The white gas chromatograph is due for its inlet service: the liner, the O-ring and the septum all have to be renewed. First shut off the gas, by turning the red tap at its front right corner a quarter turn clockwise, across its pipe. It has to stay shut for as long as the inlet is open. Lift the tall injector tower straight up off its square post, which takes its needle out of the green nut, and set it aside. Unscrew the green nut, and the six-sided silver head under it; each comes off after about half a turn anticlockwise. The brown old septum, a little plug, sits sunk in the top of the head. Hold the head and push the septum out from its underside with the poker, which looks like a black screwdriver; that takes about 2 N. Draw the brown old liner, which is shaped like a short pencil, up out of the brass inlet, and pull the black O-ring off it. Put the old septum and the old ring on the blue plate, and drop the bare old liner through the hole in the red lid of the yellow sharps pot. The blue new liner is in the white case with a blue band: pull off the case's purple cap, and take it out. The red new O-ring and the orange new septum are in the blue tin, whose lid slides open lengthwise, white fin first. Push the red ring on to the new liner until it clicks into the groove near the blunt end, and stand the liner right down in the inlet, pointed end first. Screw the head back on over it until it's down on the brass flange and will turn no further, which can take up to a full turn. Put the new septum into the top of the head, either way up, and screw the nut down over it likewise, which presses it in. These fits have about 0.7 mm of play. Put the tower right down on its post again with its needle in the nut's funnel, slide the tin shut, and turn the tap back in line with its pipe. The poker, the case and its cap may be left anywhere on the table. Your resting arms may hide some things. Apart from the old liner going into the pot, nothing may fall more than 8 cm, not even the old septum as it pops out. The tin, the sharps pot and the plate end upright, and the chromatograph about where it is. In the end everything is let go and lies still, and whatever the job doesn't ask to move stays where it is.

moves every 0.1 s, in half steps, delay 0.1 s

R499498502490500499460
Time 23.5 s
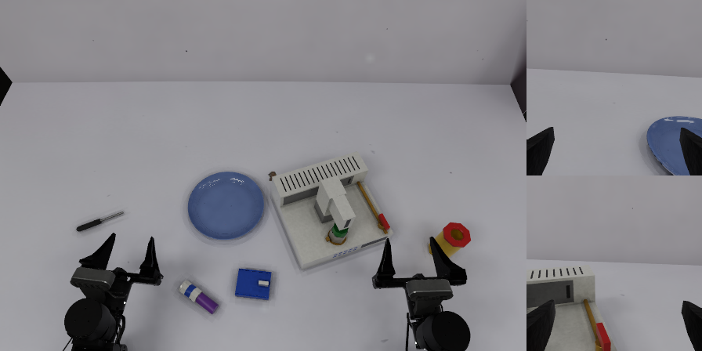C558 R572681323497492600600498503088 L429685326514500599599491486088

R498496506482500498460
R498494512460498493460
R498494518443498489471
R496498524431496487484
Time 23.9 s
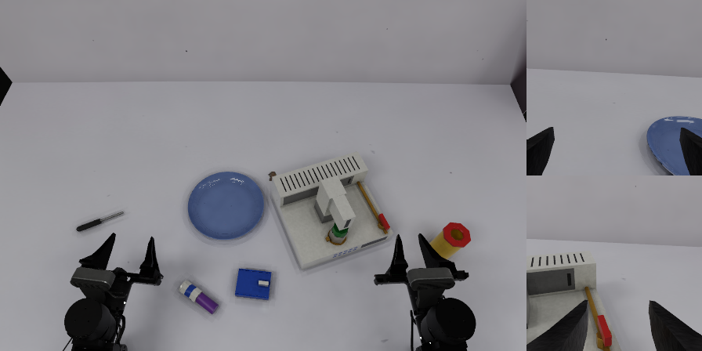C558 R572679325496510599600497504037 L429685326514500599599491486088

R498508525424496487495
R497516527422494486500
R495518526420492486500
R495524526420490486500
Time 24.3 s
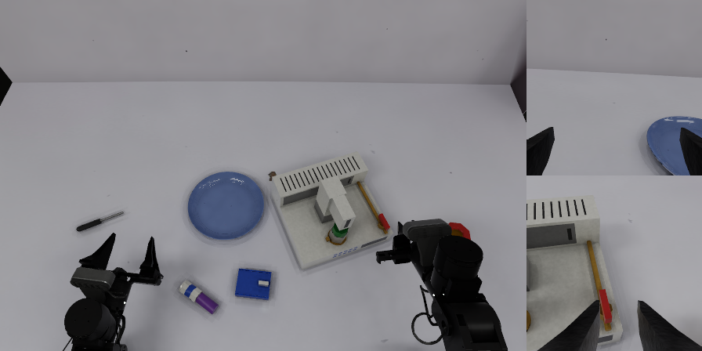C558 R571678331495556583599493511027 L429685326514500599599491486088

R496528524420488486500
R495534520420486487500
R494536517422486488500
R494540513424486489500
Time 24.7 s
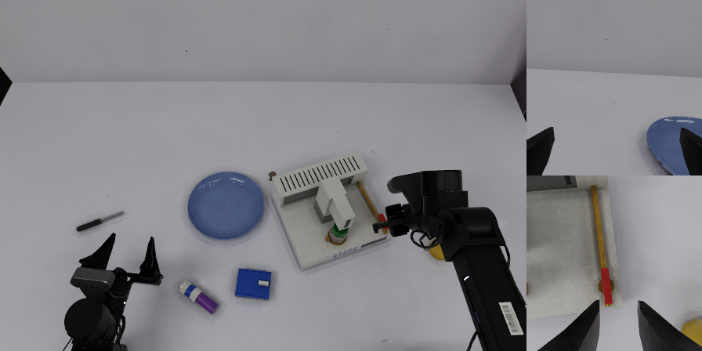C558 R570682338497589545597493522027 L429685326514500599599491486088

R493542508425486491500
R496534499443490493500
R499524491461492495500
R501508492480496497500
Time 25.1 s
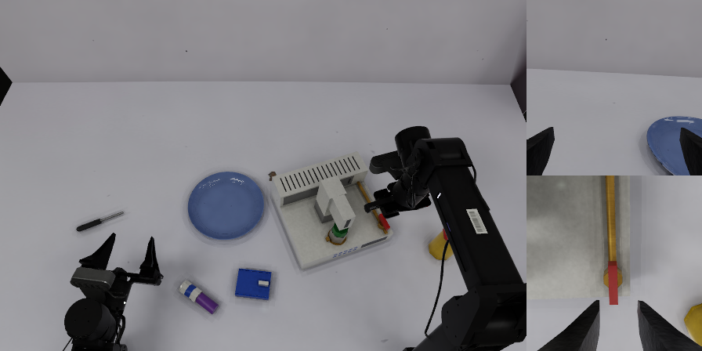C558 R569689342499600506595499530027 L429685326514500599599491486088

R500504494490498499500
R500502494
R501502496
R501502496
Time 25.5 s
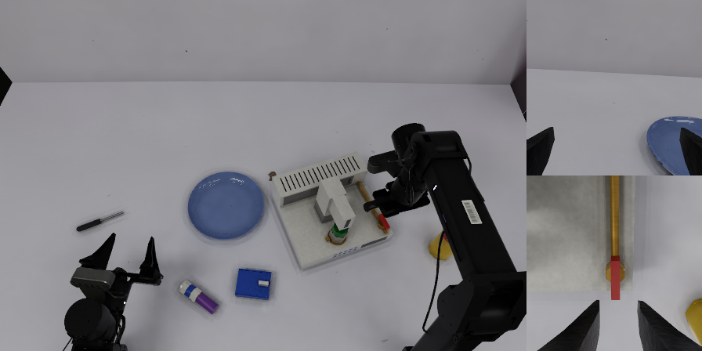C558 R569689341500600501595500531027 L429685326514500599599491486088

R501502496
hold
hold
hold
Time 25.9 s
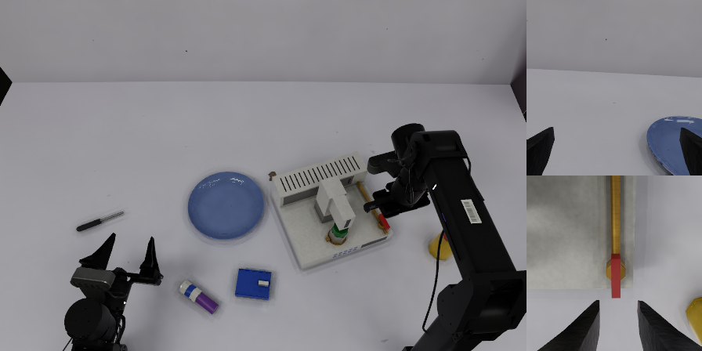C558 R569689341500600500595500532027 L429685326514500599599491486088

hold
R497514501
R496528505500498500500
R496544507
R497554509
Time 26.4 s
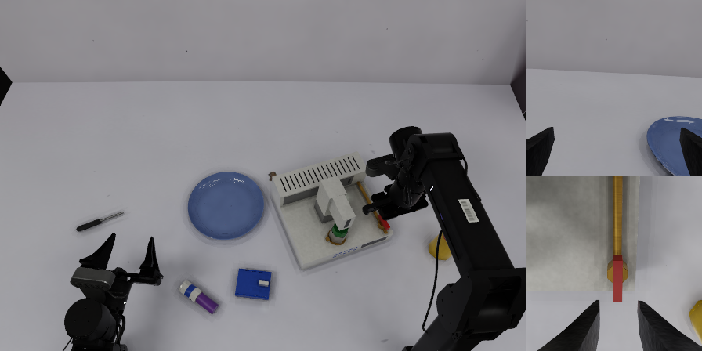C558 R568693340500600499595500532027 L429685326514500599599491486088

R497548508
R499538508
R500520506504498501473
R499508504502498501473
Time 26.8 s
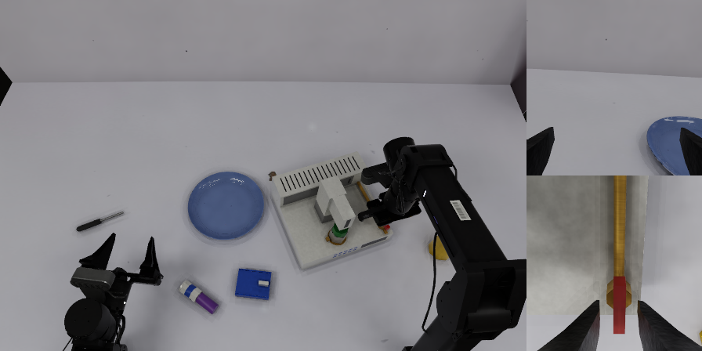C558 R568701341500600499594500533020 L429685326514500599599491486088

R499502504502500501487
R499500502502500501493
R499500502502500501493
R499502502502500501493
R499500502502514501493
R499500502502526501493
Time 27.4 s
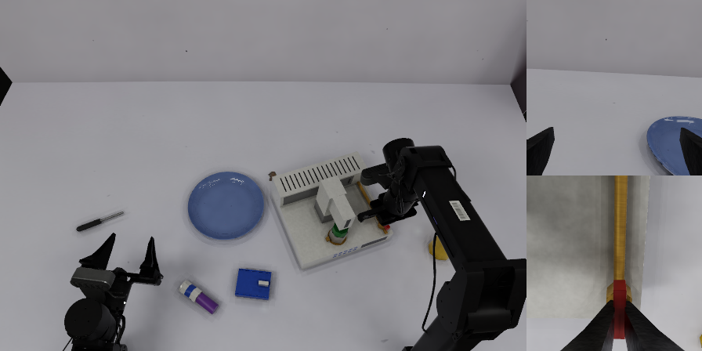C558 R568702341500600499595500532008 L429685326514500599599491486088

R497500501502560501493
R499500502501586503493
R499500502501606503493
R497500501501616503493
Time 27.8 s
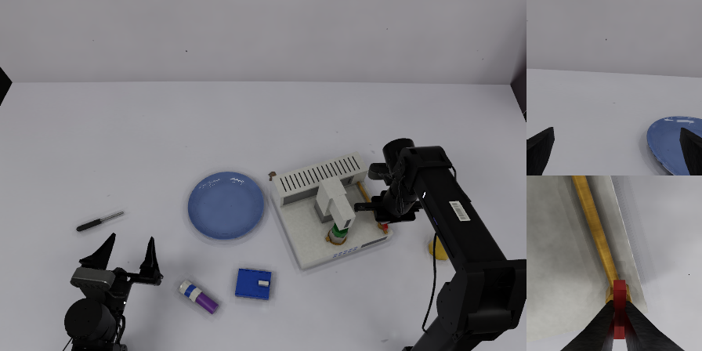C558 R568702341500600500600500495008 L429685326514500599599491486088

R497500503501620503493
R499500502499620502493
R499500502499616502493
R499500502501612503493
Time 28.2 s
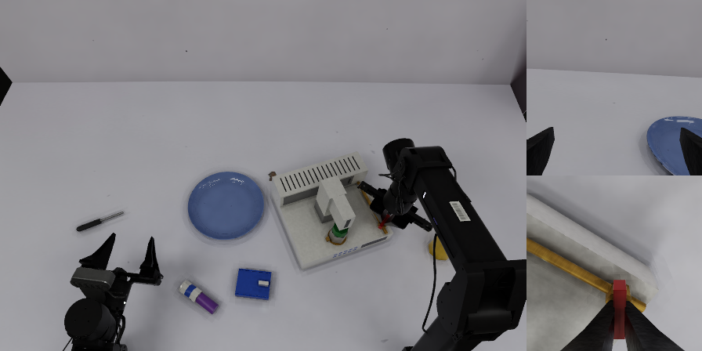C558 R568702341500600500572500431008 L429685326514500599599491486088

R499500502499584502493
R499500502500558500493
R500500500500532500519
R500500500500514500519
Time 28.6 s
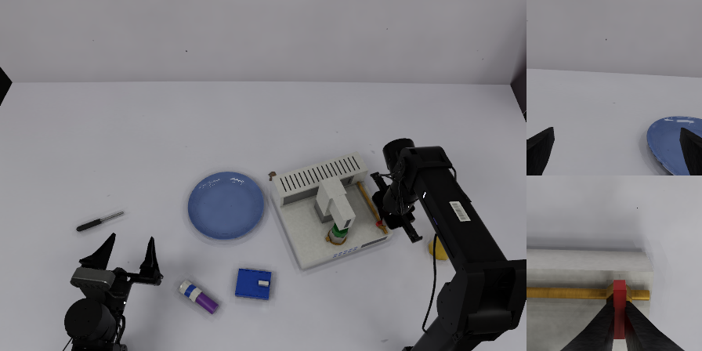C558 R567702341500600500533500406010 L429685326514500599599491486088

R500500500500506500514
R503500497
R503500497
R503500497
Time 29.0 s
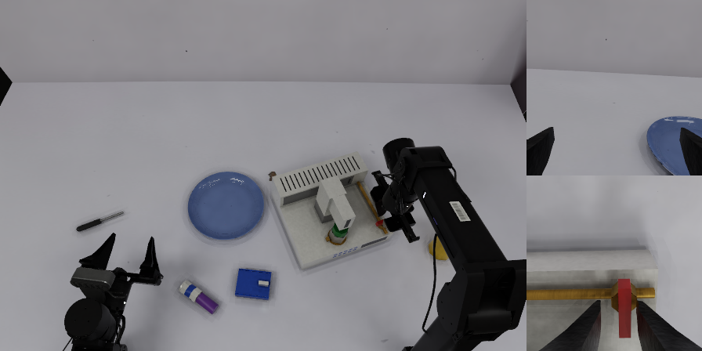C558 R567702342499600501529502404025 L429685326514500599599491486088

R503500497
R503500497
R503500497
hold
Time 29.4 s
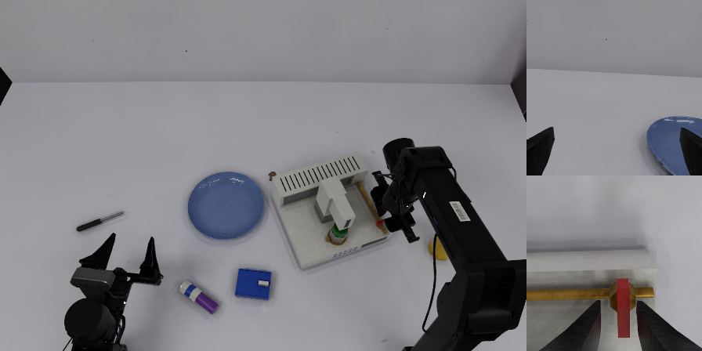C558 R567702342499600501529501404025 L429685326514500599599491486088

hold
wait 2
R500484500
R501468498
R494430500504490499500
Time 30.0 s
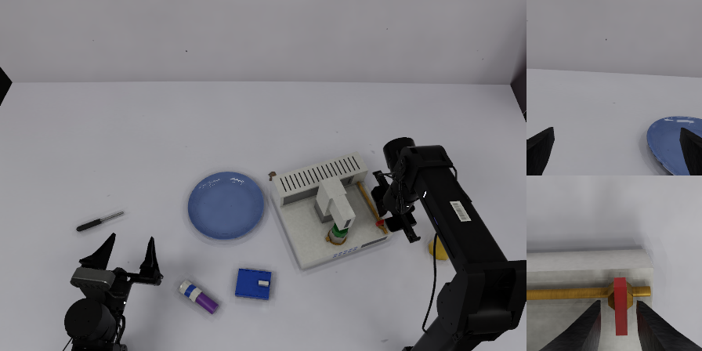C558 R567700342499600500529501404025 L429685326514500599599491486088

R488400498508480501500
R466394499522446497540
R446402496532418494540
R436418501540402488526
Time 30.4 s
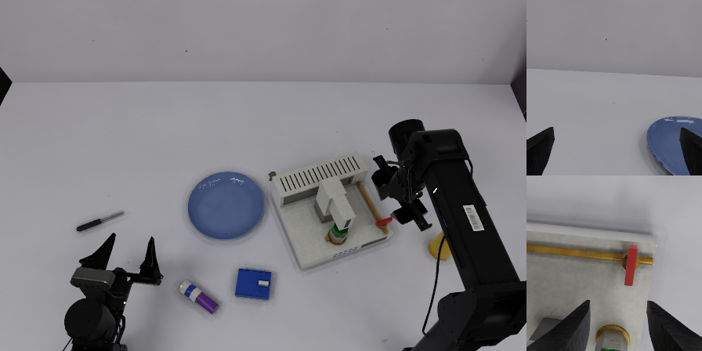C558 R563682342499599511547510412049 L429685326514500599599491486088

R439432507543398485507
R436448514546400482500
R435458518549400479500
R432472519553402476500
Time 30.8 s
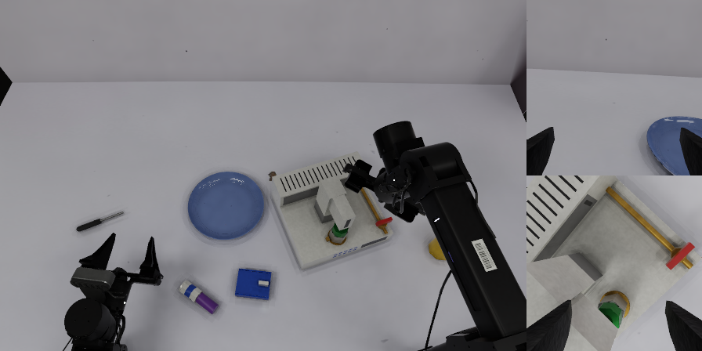C558 R552671342494594534590520461065 L429685326514500599599491486088

R430482519558404473500
R435504522555418474500
R438518527552428478500
R454532535534456488500
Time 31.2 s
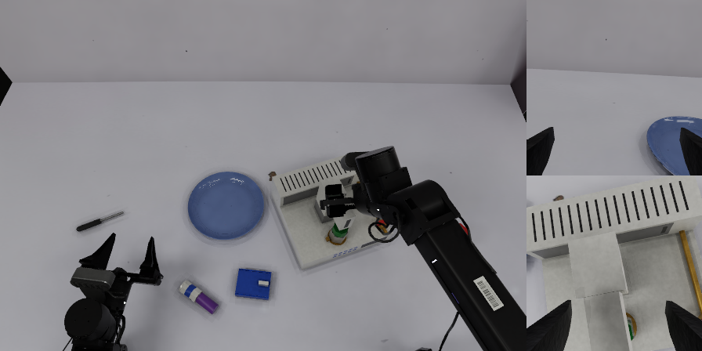C558 R540672343483582554598507520065 L429685326514500599599491486088

R471538541518480496500
R480530533509492503500
R485524526507496504500
R488504517507496504500
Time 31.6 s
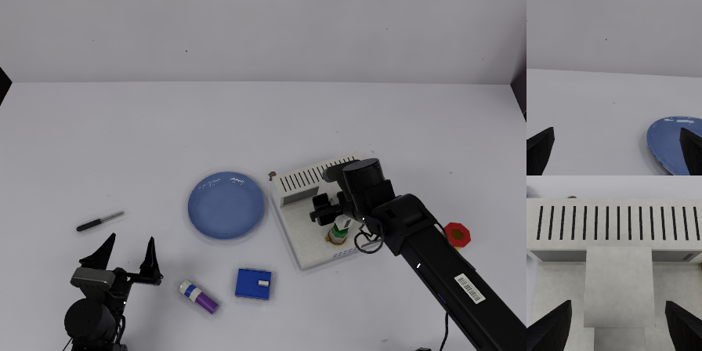C558 R536681347480579558595500533065 L429685326514500599599491486088

R488494511507496504500
R491490508505496504500
R492492506505496504500
R492492506505496504500
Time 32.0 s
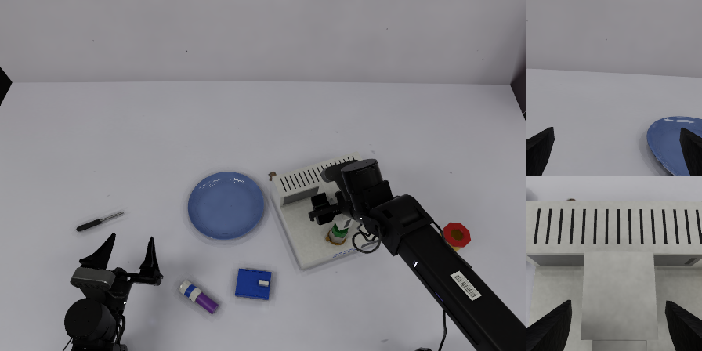C558 R536682349480578559594500533065 L429685326514500599599491486088

R490490505505498504500
R492492504
R495494502
R497496501
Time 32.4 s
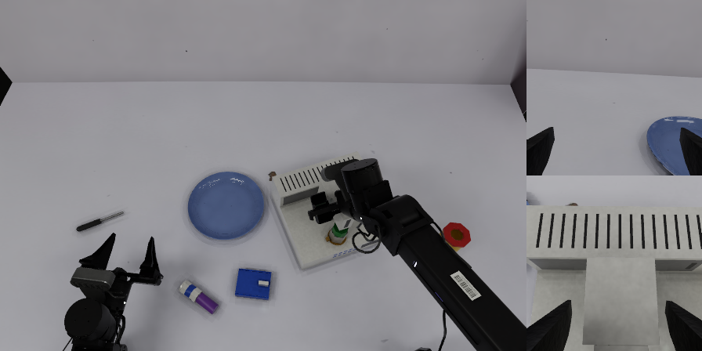C558 R535682349479577560594500533065 L429685326514500599599491486088

hold
hold
hold
hold
R500500500500500500460
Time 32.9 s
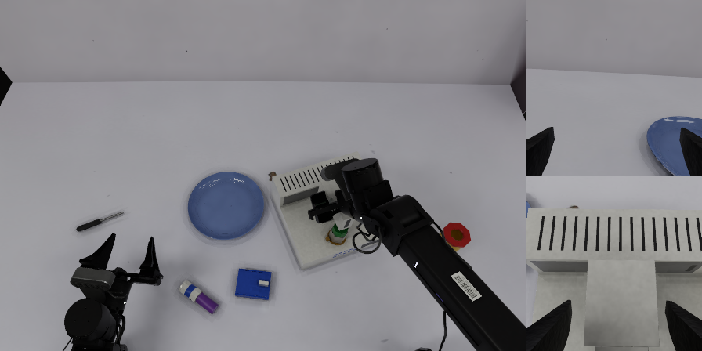C558 R535681349478576561594500533065 L429685326514500599599491486088

R500500500500500500460
R500500500500500500474
R500500500500500500487
R500500500500500500487
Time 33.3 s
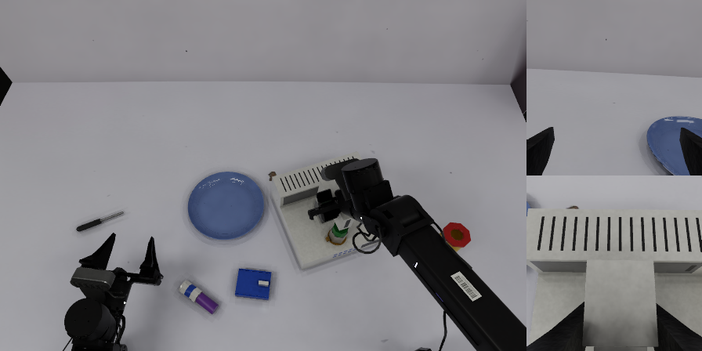C558 R535681349478576561594500533040 L429685326514500599599491486088

R500500500500500500487
R500488500
R500476500
R500448500
R500428500
R529414491500502500490
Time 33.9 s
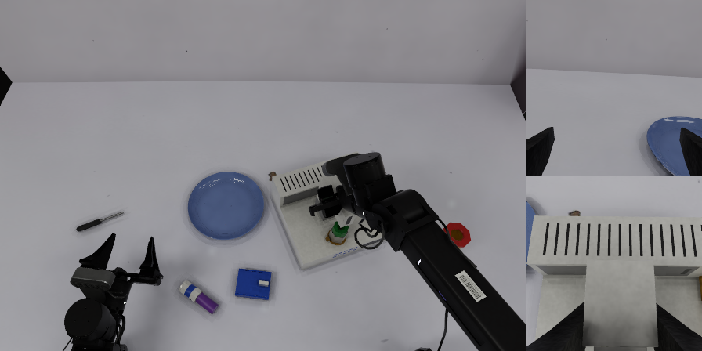C558 R535675349478577561594500533040 L429685326514500599599491486088

R556410483498504499490
R591428468495508496490
R610444455497510497490
R614468438495512496490
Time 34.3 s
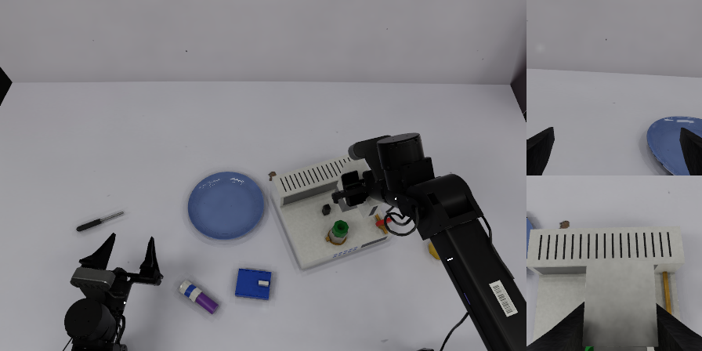C558 R547660346481577560596501529040 L429685326514500599599491486088

R611480430497512497490
R599502420498512499490
R593522413498510499490
R575546409500510500490
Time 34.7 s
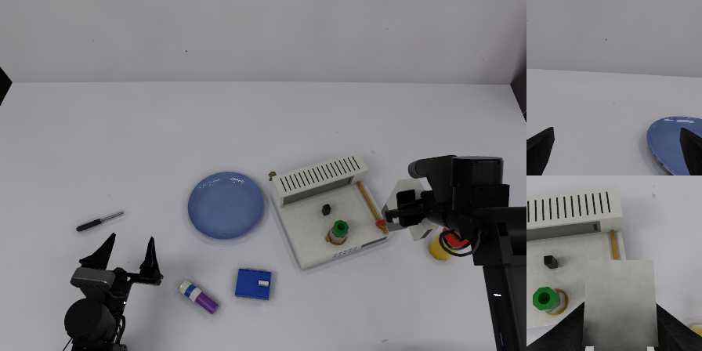C558 R569658332488579560598500518040 L429685326514500599599491486088

R562560411503510499490
R542578421506510500490
R531586433508510501490
R517576455508506501490
